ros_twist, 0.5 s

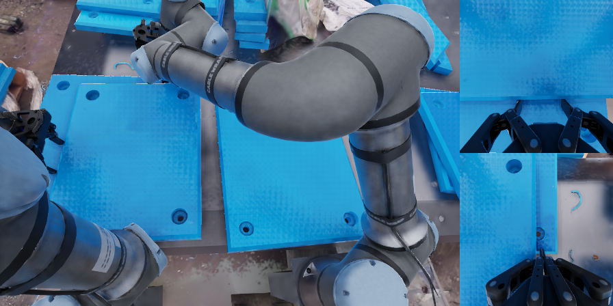R 653 122 60, -3 26 -96, 100 -4 -4, 0. L 397 410 59, -5 -25 -97, -100 5 4, 87. Camera 61 6 753, 41 -9 -91, -10 -99 5

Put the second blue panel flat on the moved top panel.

right_twist: {linear: {x: -0.019, y: -0.050, z: 0.006}, angular: {x: 0.00, y: 0.00, z: 0.00}}
right_gripper: {position: 0.000}
left_twist: {linear: {x: -0.018, y: -0.050, z: 0.000}, angular: {x: 0.00, y: 0.00, z: 0.00}}
left_gripper: {position: 0.087}
